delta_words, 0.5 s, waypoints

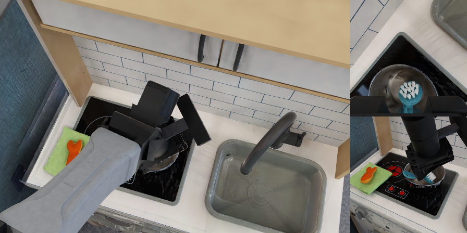R -61 711 244, 19 93 31, 44 20 -88, 15. Camera 823, 0 91 42, 100 0 0

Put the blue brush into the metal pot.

R right 3 down 14 away 9 tipaway 2 ccw 2 tipleft 2 close 5
